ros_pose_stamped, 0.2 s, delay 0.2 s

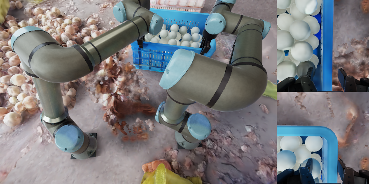R 437 -434 252, 0 0 -100, -96 27 0, 53. L 528 -85 257, 0 0 -100, -96 28 0, 53. Camera -184 -12 923, 49 -3 -87, -9 -100 -2
right_pose: {position: {x: 0.4370, y: -0.4345, z: 0.2518}, orientation: {x: 0.602, y: -0.798, z: -0.002, w: 0.001}}
right_gripper: {position: 0.0529}
left_pose: {position: {x: 0.5281, y: -0.0850, z: 0.2569}, orientation: {x: 0.598, y: -0.801, z: 0.001, w: 0.002}}
left_gripper: {position: 0.0528}

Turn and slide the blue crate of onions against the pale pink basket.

right_pose: {position: {x: 0.4593, y: -0.4514, z: 0.2588}, orientation: {x: 0.607, y: -0.795, z: -0.001, w: 0.002}}
right_gripper: {position: 0.0528}
left_pose: {position: {x: 0.5284, y: -0.0937, z: 0.2578}, orientation: {x: 0.602, y: -0.798, z: 0.002, w: 0.002}}
left_gripper: {position: 0.0522}
